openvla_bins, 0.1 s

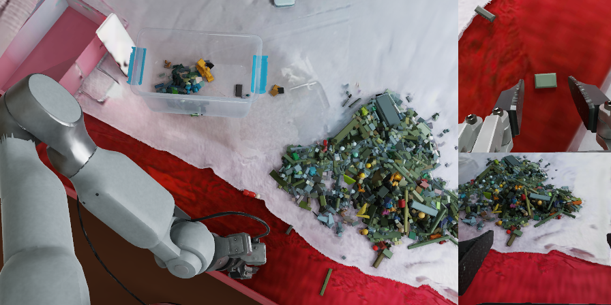R 402 316 997, 21 -59 78, 97 24 -8, 100. L 58 242 1231, 42 23 88, 8 95 -29, 42. Camera 1274, 0 -29 -96

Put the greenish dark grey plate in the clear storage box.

128 128 128 128 128 128 255 128 128 130 128 128 128 108
